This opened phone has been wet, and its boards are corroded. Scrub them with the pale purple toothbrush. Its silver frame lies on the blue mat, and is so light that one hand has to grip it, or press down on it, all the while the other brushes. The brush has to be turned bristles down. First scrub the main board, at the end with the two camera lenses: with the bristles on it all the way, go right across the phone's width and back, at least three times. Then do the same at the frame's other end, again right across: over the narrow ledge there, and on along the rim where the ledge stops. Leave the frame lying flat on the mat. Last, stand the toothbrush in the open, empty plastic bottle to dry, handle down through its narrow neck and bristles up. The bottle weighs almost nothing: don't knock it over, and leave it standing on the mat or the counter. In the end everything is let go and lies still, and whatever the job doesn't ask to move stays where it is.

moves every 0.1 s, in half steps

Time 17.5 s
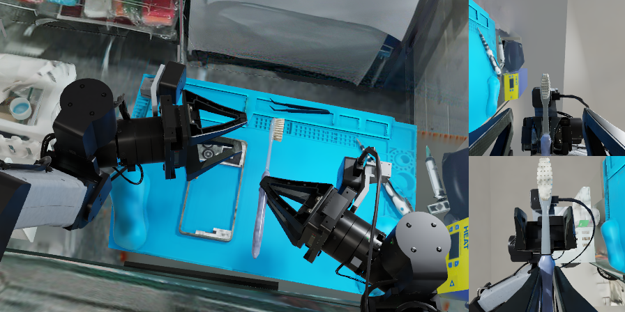C562 R521672329419501559500600498013 L516671346599501516501400503065

R500492498
R500492498
hold
hold
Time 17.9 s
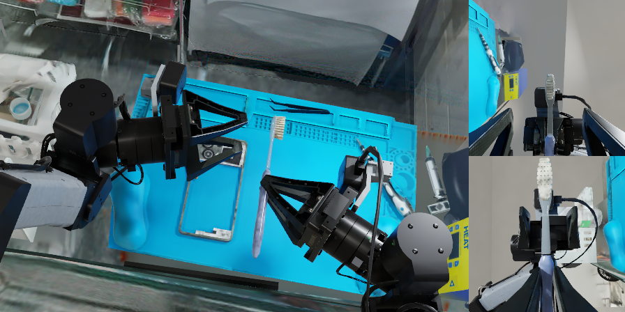C562 R521670329419500559500600500013 L516671346599501516501400503065

hold
hold
L512500502500502500492
L522498503500502500492
L531496506500502498483
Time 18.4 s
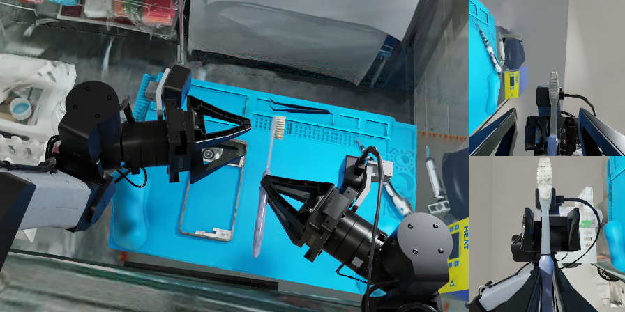C562 R521670329419500559500600500013 L517672345599502515501400504058

L534490515503502496487
L532484520503500496494
L526482520
L520480519
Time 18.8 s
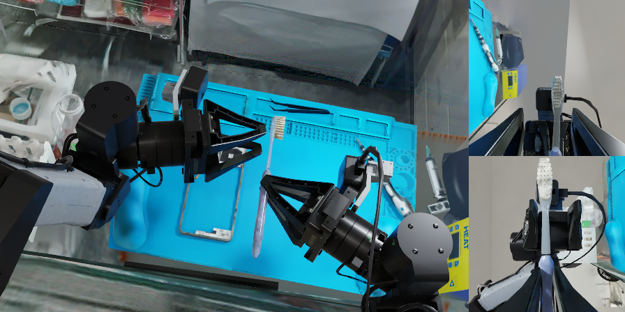C562 R521670329419500559500600500013 L523672344599501512501400504045

L518482519503496496493
L518486519503496496493
L520486519
L520484519
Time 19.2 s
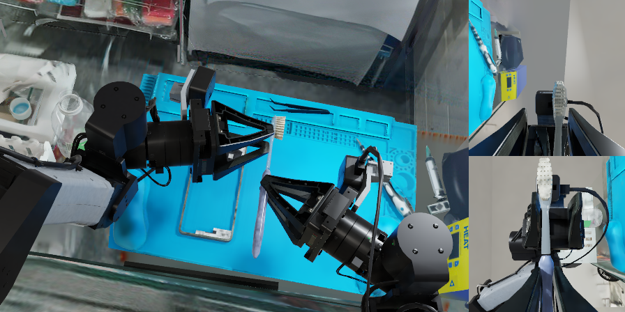C562 R521670329419500559500600500013 L525673345599501513500400505039

L514480518
L508482515
L504484515
L504484515
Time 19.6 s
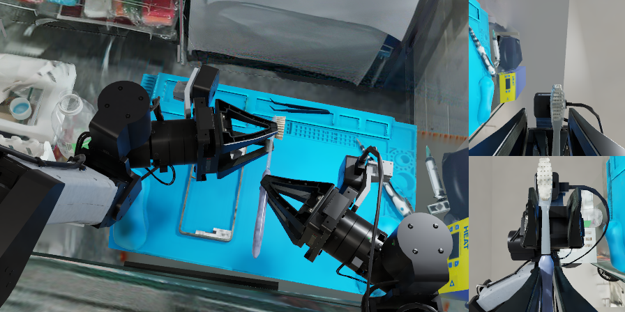C562 R521670329419500559500600500013 L526672345599501513500400505039

L504484515
L504484515
L503490510
L501496506
